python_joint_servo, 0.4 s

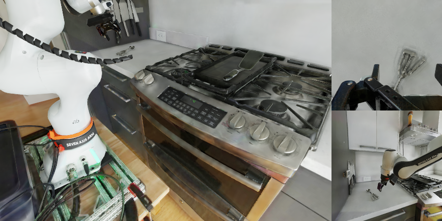R joints 56 22 -3 -94 -22 130 23, 483 554 134, 39 3 -92, -62 75 -23, 82. Camera -56 -513 371, 55 60 -59, 73 -69 -2
arm.servo_j([0.978, 0.386, -0.054, -1.632, -0.385, 2.268, 0.397])
arm.gripper.move(0.082)

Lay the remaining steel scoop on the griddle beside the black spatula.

arm.servo_j([0.896, 0.785, -0.035, -1.108, -0.160, 2.200, 0.474])
arm.gripper.move(0.083)
